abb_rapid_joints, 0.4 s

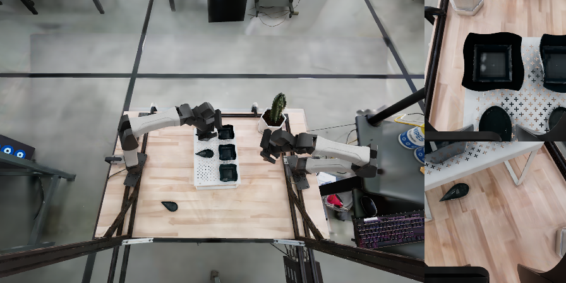R joints -31 55 45 -48 0 0, 69 -267 138, 18 50 -85, 94 -33 0, 72. L joints 35 109 101 -53 9 17, 161 60 174, 4 -50 -87, -100 -7 0, 64. Camera -252 24 1051, 39 0 -92, 2 -100 0
T_ROB_R: MoveAbsJ [-30.9,55.2,45.3,-48.0,-0.1,0.1], vmax, fine, tool0;
T_ROB_R: g_MoveTo 71.9;
T_ROB_L: MoveAbsJ [35.3,109.3,101.1,-53.2,9.4,17.0], vmax, fine, tool0;
T_ROB_L: g_MoveTo 64.1;

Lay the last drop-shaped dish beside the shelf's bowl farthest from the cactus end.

T_ROB_R: g_MoveTo 73.4;
T_ROB_L: MoveAbsJ [30.9,101.3,102.4,-63.9,7.2,13.1], vmax, fine, tool0;
T_ROB_L: g_MoveTo 64.4;
